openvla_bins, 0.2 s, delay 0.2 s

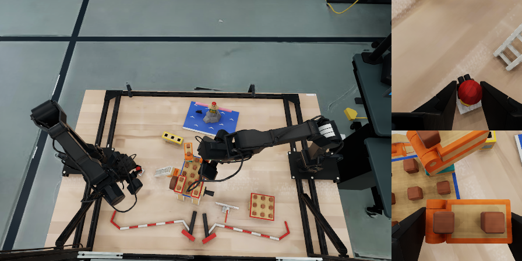R 44 100 899, -43 18 88, 44 -81 38, 63. L -249 166 1006, 51 -7 86, 64 70 -33, 21. Camera 1034, 0 -42 -91

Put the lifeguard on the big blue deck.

129 128 128 128 132 137 70 128 128 128 128 128 128 0
